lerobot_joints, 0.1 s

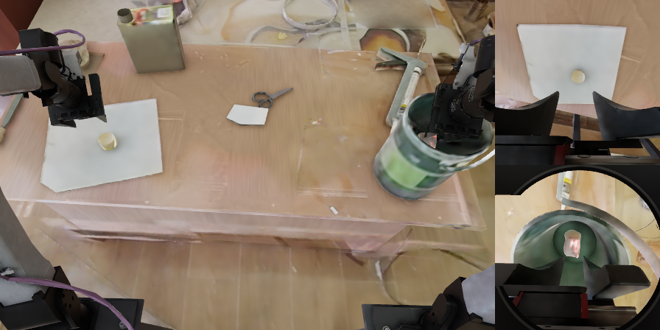R joints -13 104 67 -24 1 0, 390 -402 178, 46 -12 -88, -23 -97 2, 41. L joints 13 122 80 -19 0 0, 455 418 131, 47 11 -88, 24 -97 0, 72. Camera -28 3 759, 49 2 -87, 2 -100 -1
{"right_j1.pos": -12.8, "right_j2.pos": 104.5, "right_j3.pos": 66.7, "right_j4.pos": -23.9, "right_j5.pos": 0.9, "right_j6.pos": -0.1, "right_grip.pos": 47, "left_j1.pos": 13.4, "left_j2.pos": 121.7, "left_j3.pos": 79.7, "left_j4.pos": -19.2, "left_j5.pos": -0.1, "left_j6.pos": -0.3, "left_grip.pos": 83}

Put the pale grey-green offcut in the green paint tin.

{"right_j1.pos": -12.7, "right_j2.pos": 104.1, "right_j3.pos": 66.7, "right_j4.pos": -23.8, "right_j5.pos": 1.0, "right_j6.pos": -0.1, "right_grip.pos": 48, "left_j1.pos": 13.4, "left_j2.pos": 121.7, "left_j3.pos": 79.7, "left_j4.pos": -19.2, "left_j5.pos": -0.1, "left_j6.pos": -0.3, "left_grip.pos": 83}
